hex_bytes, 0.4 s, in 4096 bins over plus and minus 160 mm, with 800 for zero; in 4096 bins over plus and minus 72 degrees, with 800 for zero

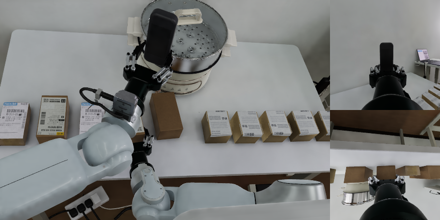R 28 875 491, -22 31 92, -97 -1 -22, 78. L 72 563 544, 33 0 95, 95 0 -33, 62. Camera 915, 13 83 54, 99 -16 0

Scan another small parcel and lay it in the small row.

80F8007FF7FC7FB7FE1B7800800800800800800BEB
